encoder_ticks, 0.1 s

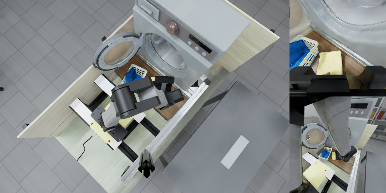R joints -28 115 43 -1 -43 -60, 313 -64 19, 50 50 -70, 65 -76 -8, 55. Camera 87 -161 928, 16 14 -98, 67 -74 0
1735,3354,2534,2035,1560,1368,55

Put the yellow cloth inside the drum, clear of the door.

1735,3361,2529,2033,1571,1363,11
